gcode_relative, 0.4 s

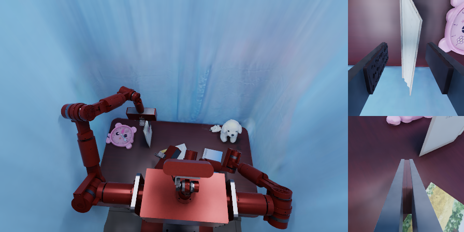R 299 168 102, 44 62 -65, 86 -50 11, 0. L 453 246 210, 9 -3 -100, 0 100 -3, 43. Camera -140 38 1222, 55 3 -83, 7 -100 1

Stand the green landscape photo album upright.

T2 G91 G1 X0.3 Y-14.1 Z17.3 A0.0 B0.0 C0.0 S41.8
